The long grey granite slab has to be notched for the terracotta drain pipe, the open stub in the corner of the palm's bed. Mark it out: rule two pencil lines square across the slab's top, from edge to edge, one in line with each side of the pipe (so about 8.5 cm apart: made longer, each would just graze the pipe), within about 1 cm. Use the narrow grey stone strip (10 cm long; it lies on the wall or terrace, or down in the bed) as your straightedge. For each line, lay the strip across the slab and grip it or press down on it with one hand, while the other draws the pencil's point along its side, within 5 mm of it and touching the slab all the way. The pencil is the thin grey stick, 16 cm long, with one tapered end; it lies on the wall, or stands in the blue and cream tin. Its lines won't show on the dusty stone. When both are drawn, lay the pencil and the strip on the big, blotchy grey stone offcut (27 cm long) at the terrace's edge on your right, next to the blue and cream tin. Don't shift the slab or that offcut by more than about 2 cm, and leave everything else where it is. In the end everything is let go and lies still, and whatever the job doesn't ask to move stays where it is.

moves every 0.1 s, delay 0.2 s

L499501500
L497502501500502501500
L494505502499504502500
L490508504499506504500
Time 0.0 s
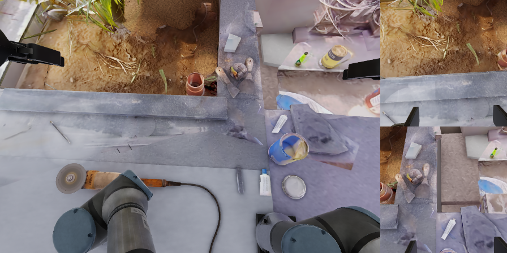C569 R589589311501587549600501496088 L410589322503587549600501490087

L486512506498509506500
L481516507497511508500
L477520508497514509500
L473524508496517511500
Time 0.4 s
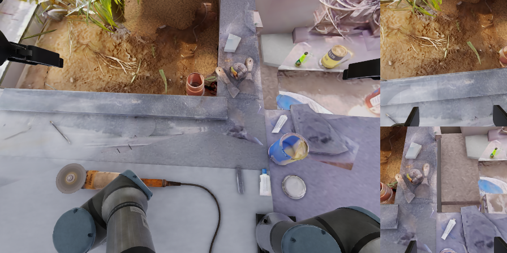C569 R589589311501587549600501496088 L408591323503588548599504486087

L470528509496519512500
L467532509495522513500
L464535509495524514500
L462538508494526515500
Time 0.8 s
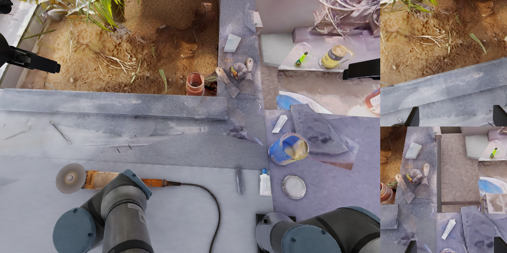C569 R589589311501587549600501496088 L402596325502589545595512473087

L460541507493528515500
L458544506493530516500
L457546505492531516500
L457548504492533516500
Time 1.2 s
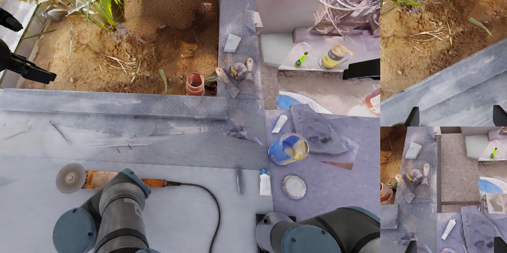C569 R589589311501587549600501496088 L394605328499591541585522452087

L457550502491534515500
L457552500490535515500
L458554498490536514500
L458555496490537514500
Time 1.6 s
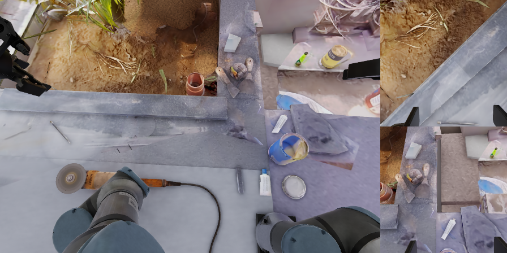C569 R589589311501587549600501496088 L383616329497593535566528430087

L459556494490537513500
L461556492490538513500
L463556490489538512500
L465555488489538511500
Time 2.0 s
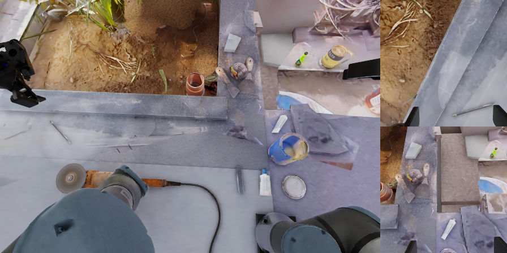C569 R589589311501587549600501496088 L374627329496595530542529414087

L467554487489538510500
L469553486490537509500
L471552485490536508500
L473550484490535507500
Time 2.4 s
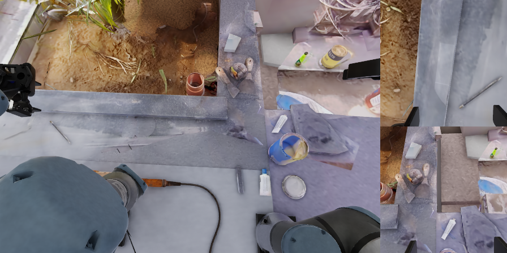C569 R589589311501587549600501496088 L366641327494597523509523403087

L476548483490534506500
L478546483491533505500
L481543483491531504500
L483540483492529503500
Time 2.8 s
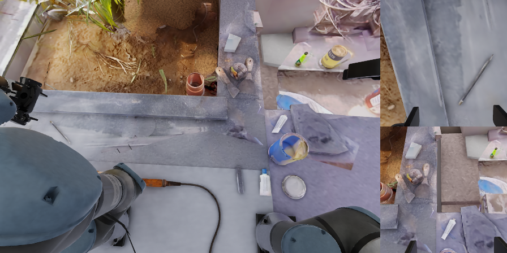C569 R589589311501587549600501496088 L358654323493599516475514404087

L485537483492527503500
L487534484493524502500
L489530486494522502500
L491526487495519501500
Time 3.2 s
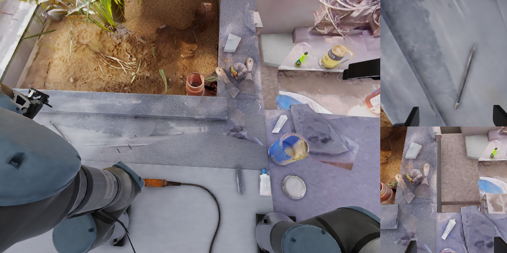C569 R589589311501587549600501496088 L353664319493599511452506413087

L493521489496516501500
L494517491497512501500
L496512494497509500500
L497508496498505500500
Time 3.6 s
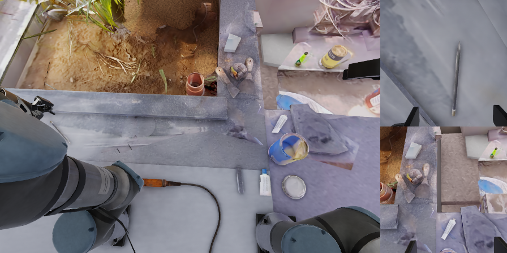C569 R589589311501587549600501496088 L351670316494600507438502422087

L498505498499503500500
L499503499
hold
hold
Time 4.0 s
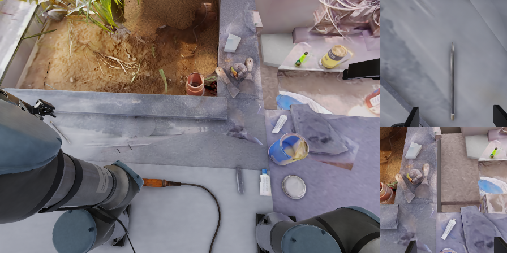C569 R589589311501587549600501496088 L350672315494600506434500425087

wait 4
R496504499
R484515497497499502500
R466532492494498504500
R445552485490496507500
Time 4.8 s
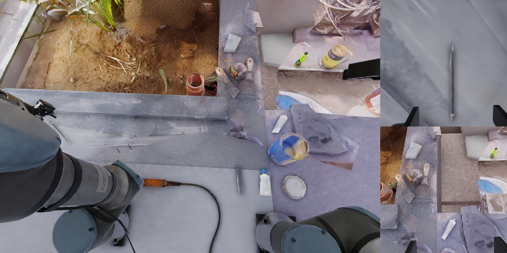C569 R589589311501587549600501496088 L350673315494600506433500426087

R427572474486495508500
R414590461483494509500
R431574466486496506500
R428584454484496505500
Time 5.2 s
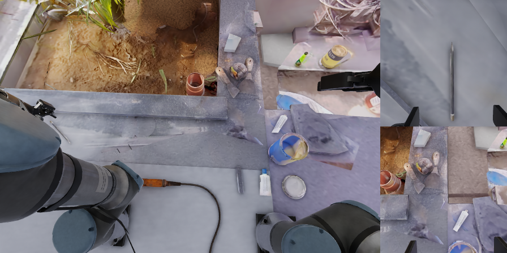C569 R578600308495590543600506499088 L350673315494600506433500426087

R429593443481496503500
R445576452485497502500
R446586440483496500500
R452593431482497497500
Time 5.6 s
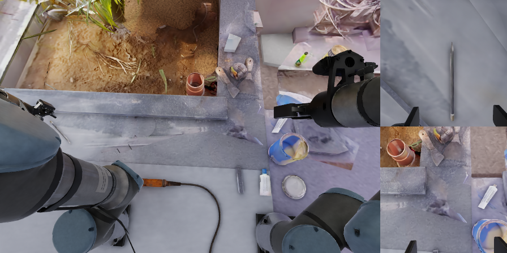C569 R559621298489595530599511501088 L350673315494600506433500425087

R457602421481497495500
R470581436485497495500
R479580436486498493500
R488576439488498492500
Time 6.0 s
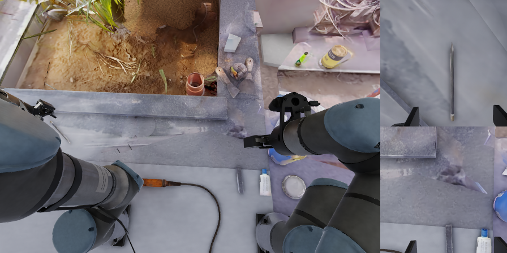C569 R546642283489598516599511502088 L350673315494600506433500425087

R494573442489498491500
R499565449491499491500
R502550461494499492500
R502533474496499495500
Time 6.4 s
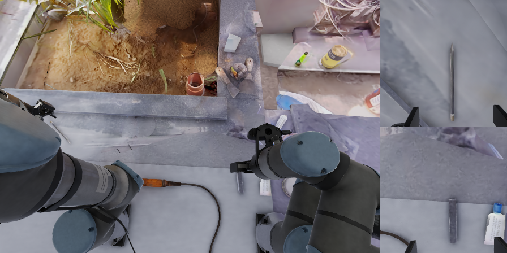C569 R542661268494600505600505503088 L350673315494600506433500425087

R502520485498500497500
R501510492
R501505496
R500502498
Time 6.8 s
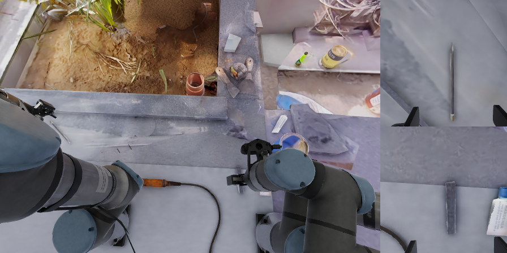C569 R542671261499600500600501504088 L350673315494600506433500425087

hold
hold
hold
hold
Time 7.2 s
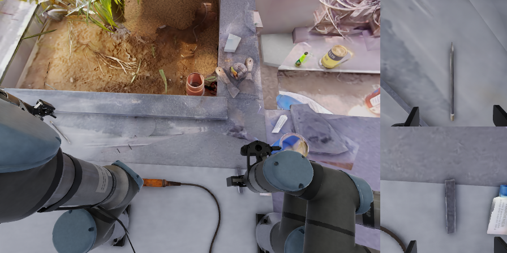C569 R542671260500600500600500504088 L350673315494600506433500425087

R500506502499500500460 L498505501499500499460
R500511504498500500460 L496510503499500499460
R500517506497500500460 L495516504498500498460
R500519507497500500490 L494519505498500498490
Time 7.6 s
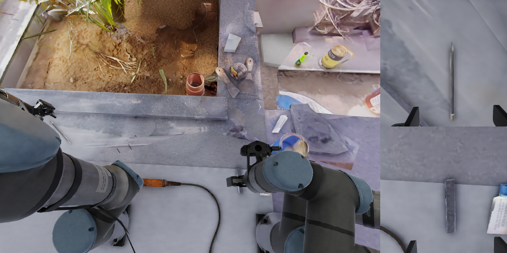C569 R542672260500600500600500504088 L350673315494600506433500425087

R500521508497500500462 L493521506498500497460
R500522508497500500477 L493522506497500497470
R500523508497500500492 L493522506497500497484
R500522508496500500494 L493522506497500497487
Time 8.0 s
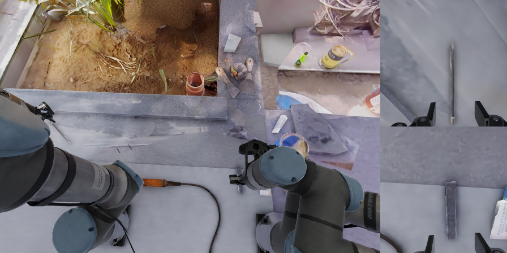C569 R542676261500600497600500504049 L349677316496600504433500426049

R500517506 L494517504498500498490
R500516506 L495516504
R500515505 L496515503499500499500
R500515504498500500500 L496515503
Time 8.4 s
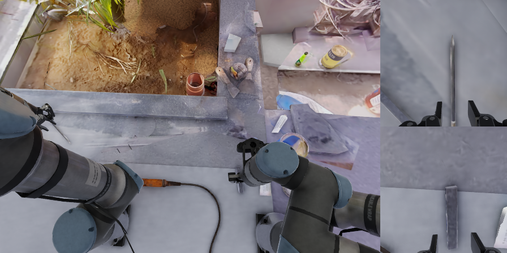C569 R542681263500600494600500504042 L347682317498600502433500426034

R500515504 L497515503499500498500
R500514504 L497514503
R500513504498501500500 L497514503
R500511503 L497512503
